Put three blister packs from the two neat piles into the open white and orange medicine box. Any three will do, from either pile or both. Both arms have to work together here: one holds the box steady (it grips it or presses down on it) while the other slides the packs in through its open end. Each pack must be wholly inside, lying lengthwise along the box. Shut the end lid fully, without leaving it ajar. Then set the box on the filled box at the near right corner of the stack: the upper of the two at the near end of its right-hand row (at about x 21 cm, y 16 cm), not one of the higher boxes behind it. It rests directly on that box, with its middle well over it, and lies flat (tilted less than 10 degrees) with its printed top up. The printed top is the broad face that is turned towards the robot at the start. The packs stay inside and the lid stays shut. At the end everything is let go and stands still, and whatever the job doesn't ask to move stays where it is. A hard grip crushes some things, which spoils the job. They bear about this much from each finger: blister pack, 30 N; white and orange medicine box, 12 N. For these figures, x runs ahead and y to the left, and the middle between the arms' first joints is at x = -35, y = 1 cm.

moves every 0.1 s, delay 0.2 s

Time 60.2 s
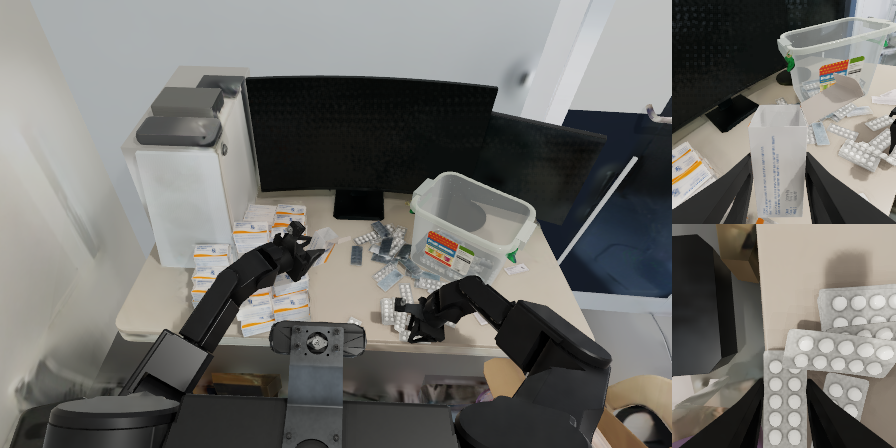C543 R549735394458591505513500599033e601655335 L491679420571526565563516424039e409684330

R504499498
R507497496
R513496495
R518494494
R522486497
R522478500
R520476508502507501500
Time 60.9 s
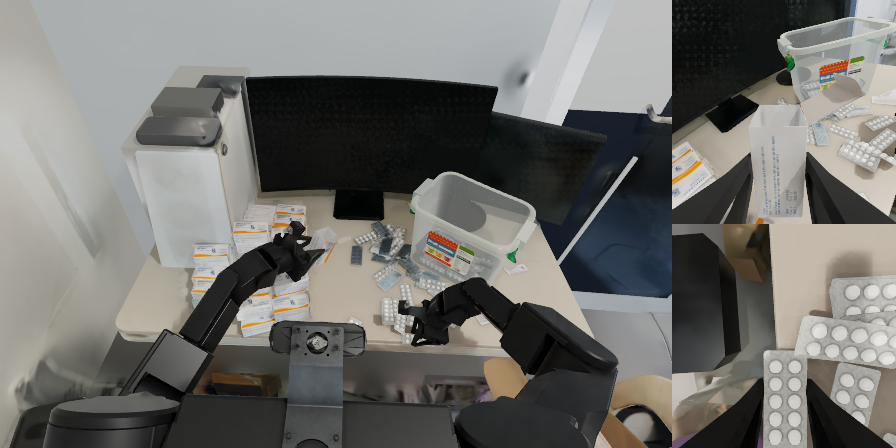C543 R552735391458591504512502599033e604654334 L491679420571526565563516424039e409684330

R521476517503513501500
R515482515504509500500
R513489514503510500500
R511491516502512501500
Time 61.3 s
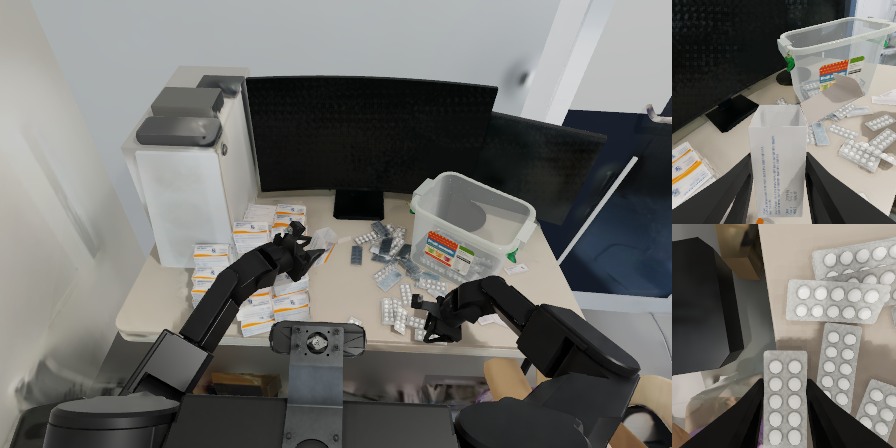C543 R559730391459591507521502598033e608651330 L491679420571526565563516424039e409684330

R511492513501510501500
R513493513501510500500
R514494514502511500500
R515495512501510500500
